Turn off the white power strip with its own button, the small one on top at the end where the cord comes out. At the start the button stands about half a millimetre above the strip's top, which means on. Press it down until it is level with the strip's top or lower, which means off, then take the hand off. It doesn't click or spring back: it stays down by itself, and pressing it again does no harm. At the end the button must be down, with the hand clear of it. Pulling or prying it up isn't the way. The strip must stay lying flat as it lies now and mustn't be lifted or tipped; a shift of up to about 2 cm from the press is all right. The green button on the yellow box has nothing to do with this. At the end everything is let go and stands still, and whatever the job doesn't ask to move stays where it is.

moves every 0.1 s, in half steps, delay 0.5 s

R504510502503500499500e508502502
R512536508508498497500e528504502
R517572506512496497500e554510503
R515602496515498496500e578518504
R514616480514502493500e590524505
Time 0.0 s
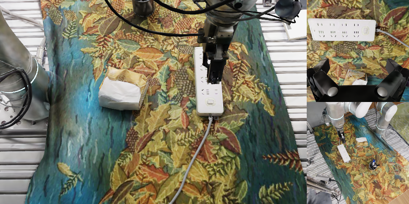C566 R529658339501600499500501600094e422510333

R507618461510504494500e592528506
R497610450504506495500e586530505
R490590451502506496500e571528505
R487560463499504497500e545520503
R488528479e521508503
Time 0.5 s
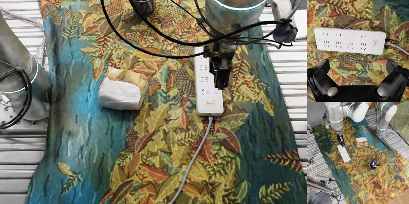C566 R536670342508599509496491600094e431512334

R492510494
R496502498
hold
hold
hold
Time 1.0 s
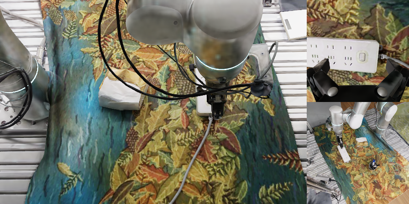C566 R538689333515598513498488599094e447517335

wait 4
R500502500500500500460
R500506500499500502460
R500508500501500503460
R500508500501500503460
R505504498500500500460
R503506499500500500460
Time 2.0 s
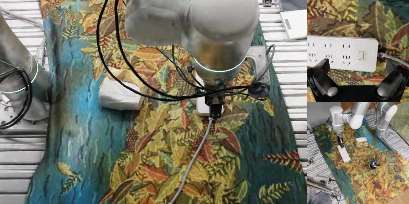C566 R537690333514598512498488599093e447517335

R503506499500500500464
R502506501500500500481
R502504501500500500488
R502506501
R502506501
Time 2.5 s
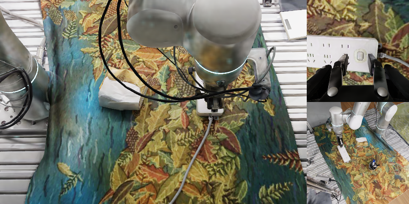C566 R537692333513598512499488599028e448518335

R502506501
R503506499
R502504501
R502504501
R504504502
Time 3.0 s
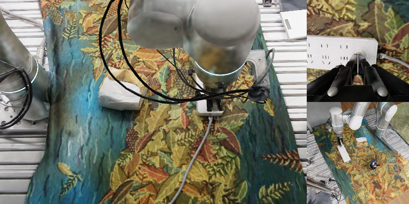C566 R537693332513598512499488599000e450519335

R501506503
R501504503
R501504503
R502504501
R502506501
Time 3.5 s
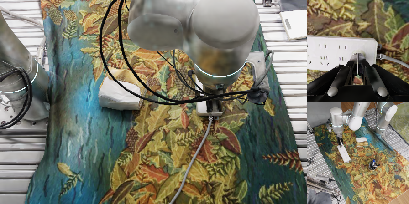C566 R537694332513598512499488599000e451519335

R502504501
R501506503
R500500500
R500500500
hold
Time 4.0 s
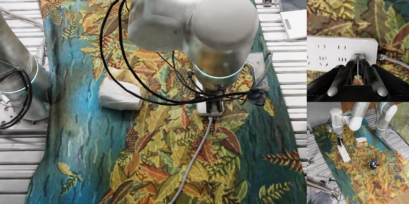C566 R537695332513598512499488599000e451520335

hold
hold
R500482500
R497464501
R494430499499500497540
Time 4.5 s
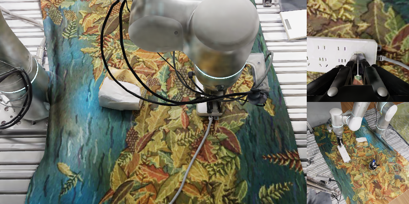C566 R537695332513598512499488599000e451519335

R483408499499502497540
R478396501500500496540
R476394500500500496540
R481406498502502496540
R487418498502500496540
R497452496499500497539
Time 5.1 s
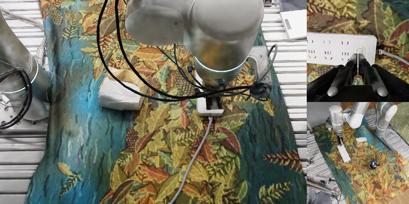C566 R535687332512599512499488599008e443516335

R506476496499502497525
R502496501500502500512
hold
hold
hold
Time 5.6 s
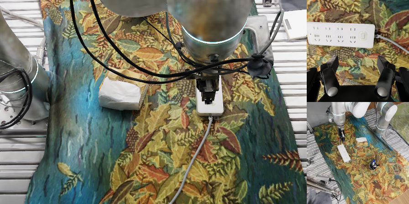C566 R529667332513598512498488599075e421509333

hold
hold
hold
hold
hold
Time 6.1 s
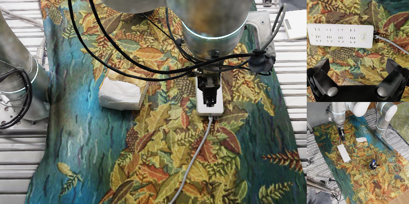C566 R529665332513598512499488599093e419509333

hold
hold
hold
hold
hold
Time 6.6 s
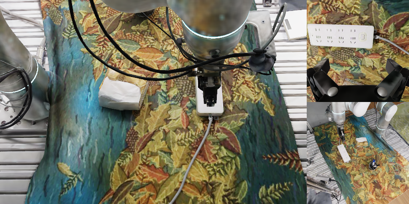C566 R529665332513598512499488599093e419509333

hold
hold
hold
hold
hold
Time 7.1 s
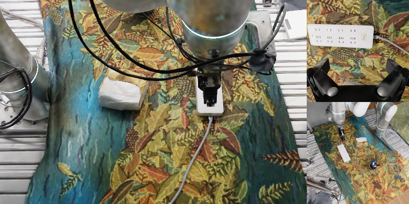C566 R529665332513598512499488599093e419509333

done
